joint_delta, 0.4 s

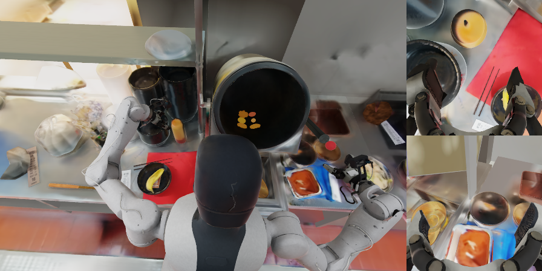R joints -104 -45 158 -99 5 -49 70, 344 -546 483, 89 39 -22, 40 -92 0, 121. L joints 13 -38 -40 -75 6 -35 -78, 554 288 409, 34 -43 -84, -79 -61 0, 88. Camera -116 37 1331, 54 3 -84, 7 -100 1

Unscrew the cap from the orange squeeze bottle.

R469257453392272417308500 L442481577536493504529501
